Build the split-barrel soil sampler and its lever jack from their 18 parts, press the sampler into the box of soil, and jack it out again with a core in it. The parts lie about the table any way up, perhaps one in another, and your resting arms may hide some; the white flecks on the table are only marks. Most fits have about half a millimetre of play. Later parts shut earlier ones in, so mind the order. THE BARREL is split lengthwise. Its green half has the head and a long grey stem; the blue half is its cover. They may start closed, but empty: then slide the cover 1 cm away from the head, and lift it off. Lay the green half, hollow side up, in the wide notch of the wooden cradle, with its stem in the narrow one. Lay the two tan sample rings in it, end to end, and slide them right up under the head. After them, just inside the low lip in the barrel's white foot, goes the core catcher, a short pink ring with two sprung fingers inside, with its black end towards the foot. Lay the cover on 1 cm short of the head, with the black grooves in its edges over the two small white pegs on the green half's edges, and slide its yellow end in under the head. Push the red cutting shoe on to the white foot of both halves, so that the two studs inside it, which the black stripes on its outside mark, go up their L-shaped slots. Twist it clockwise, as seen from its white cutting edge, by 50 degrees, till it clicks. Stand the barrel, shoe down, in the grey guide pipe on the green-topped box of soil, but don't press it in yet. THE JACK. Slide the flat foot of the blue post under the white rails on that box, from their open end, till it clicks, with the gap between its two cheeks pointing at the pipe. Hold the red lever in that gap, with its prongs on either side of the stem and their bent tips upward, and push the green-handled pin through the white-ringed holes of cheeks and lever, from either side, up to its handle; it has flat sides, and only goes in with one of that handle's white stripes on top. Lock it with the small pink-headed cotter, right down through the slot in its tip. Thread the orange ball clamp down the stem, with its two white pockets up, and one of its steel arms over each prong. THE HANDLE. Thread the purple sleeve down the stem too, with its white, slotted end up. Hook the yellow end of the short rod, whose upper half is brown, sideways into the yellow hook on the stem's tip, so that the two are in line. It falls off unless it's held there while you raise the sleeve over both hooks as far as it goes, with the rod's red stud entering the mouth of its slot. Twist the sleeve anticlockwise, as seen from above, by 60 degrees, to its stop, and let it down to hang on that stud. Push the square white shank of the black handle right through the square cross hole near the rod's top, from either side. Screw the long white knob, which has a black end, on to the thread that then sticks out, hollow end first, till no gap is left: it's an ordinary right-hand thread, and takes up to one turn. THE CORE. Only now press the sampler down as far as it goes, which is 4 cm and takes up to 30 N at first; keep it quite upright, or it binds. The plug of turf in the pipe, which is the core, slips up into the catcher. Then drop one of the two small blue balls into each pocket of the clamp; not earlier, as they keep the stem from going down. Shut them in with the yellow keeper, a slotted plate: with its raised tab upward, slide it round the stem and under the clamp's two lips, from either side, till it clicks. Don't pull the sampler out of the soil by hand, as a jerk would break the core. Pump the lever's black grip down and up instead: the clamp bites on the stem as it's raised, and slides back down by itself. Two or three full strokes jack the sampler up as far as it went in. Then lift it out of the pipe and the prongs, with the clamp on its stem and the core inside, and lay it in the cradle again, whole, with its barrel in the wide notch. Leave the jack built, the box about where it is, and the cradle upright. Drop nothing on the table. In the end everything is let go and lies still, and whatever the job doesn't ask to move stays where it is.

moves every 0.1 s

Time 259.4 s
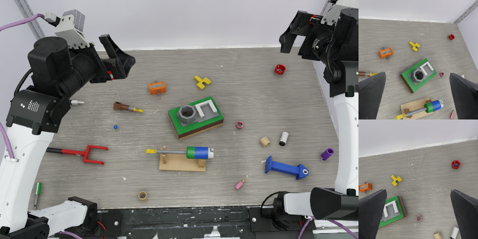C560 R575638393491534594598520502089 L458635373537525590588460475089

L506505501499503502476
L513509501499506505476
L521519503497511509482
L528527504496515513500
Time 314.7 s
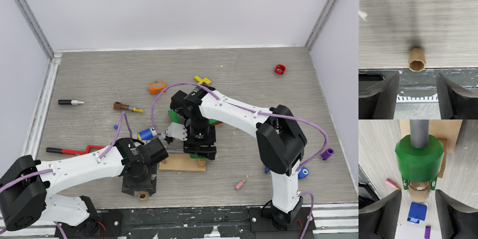C560 R522723348504598481502519598047 L467731316500599514600500500050

L496511502512500502500
L497511503512499502500
L497512501511500501500
L498512499510500500500
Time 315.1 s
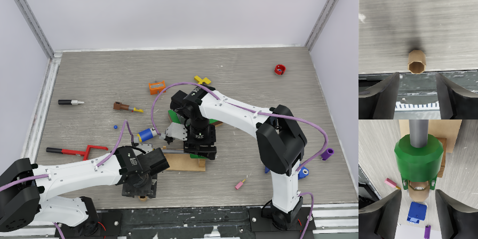C560 R522723348504598481502519598047 L467732315500597523600501496050

L497513501508498500500
L498513504506496500500
L497515506504495501500
L497516506503496501500
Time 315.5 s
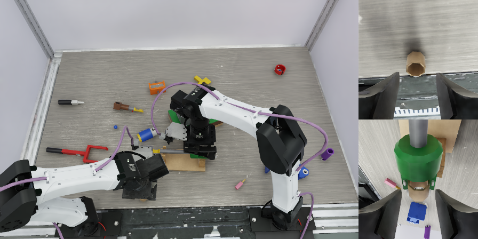C560 R522723348504598481502519598047 L468734315502596526600500495050

L496517505503496502500
L496518504502497502500
L495519504502497503500
L495519504502497502500
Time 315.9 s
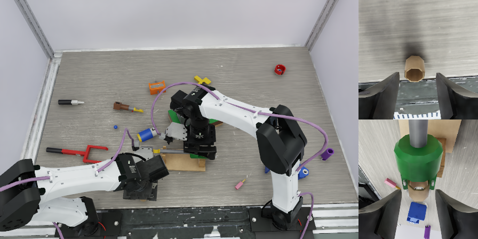C560 R522723348504598481502519598047 L468736315502596527600499495050

L495516504502497502500
L495513504502497502500
L495510504502497503500
L495510503502497503500
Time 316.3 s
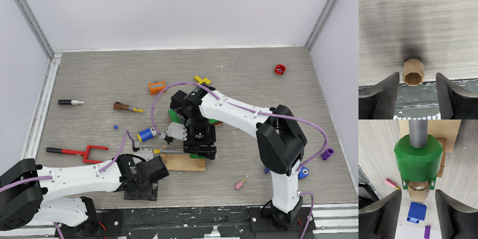C560 R522723348504598481502519598047 L468738315503596527600498495050

L494510503501497503500
L494509503502497503500
L494508502501498503500
L495506502501498502500
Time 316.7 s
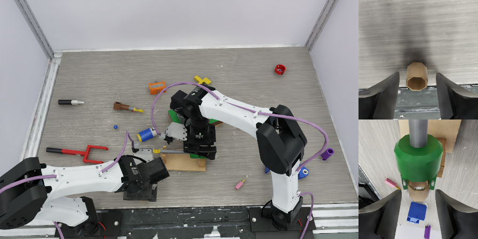C560 R522723348504598481502519598047 L467740316500596528600501496050

L498503502
hold
hold
hold
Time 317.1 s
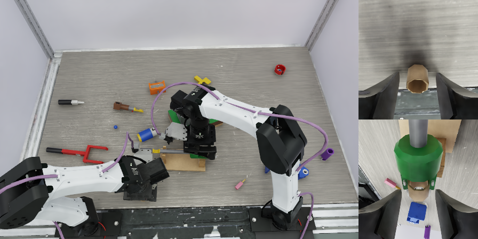C560 R522723348504598481502519598047 L467740316500596529600501497050

L499500500500500500466
L499500499500500500466
L499500499500500500475
L499500499500500500490
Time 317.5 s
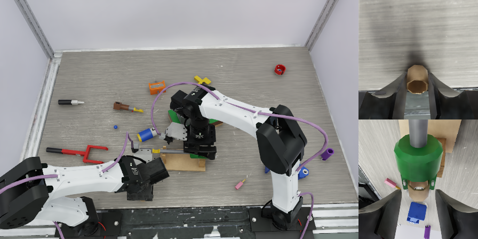C560 R522723348504598481502519598047 L467740316500596529600501498027

L500499499500500500490
L500499499500500500490
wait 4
R498495502501500501500 L503492501
R496489504502500502500 L506485503501501498490
R496483504 L505475503501500498490
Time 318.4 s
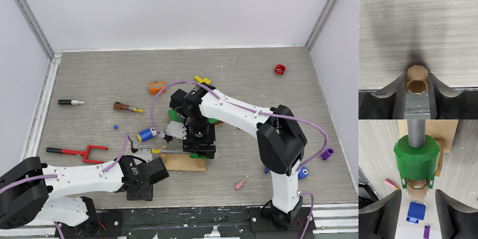C560 R521722349503598482502517598047 L467739316499596528600501498027

R499480502 L505466503
R506481502501503500500 L497458502501495498490
R513482502501506500500 L486455500500490499490
R516484504502508500500 L478459498498488501490
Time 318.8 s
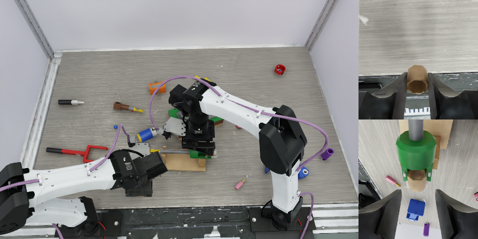C560 R521718349502598483503517598047 L467729317502595530600497502027

R520479511506513503500 L470461497497483501490
R523473519510518506500 L465464496497479502490
R526470523513522508500 L469470499497476502490
R527472523514523509500 L474476502497475501490
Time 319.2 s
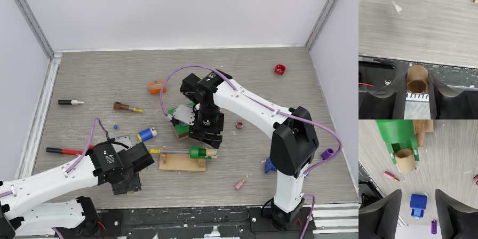C560 R527711355495599490518511598047 L459719317497596529598497522027

R527477522514524509500 L482483508497474501490
R526482521513523508500 L487488511497474501490
R526483522514524508500 L493490515498474500490
R526483522514524508500 L496493517498474500490
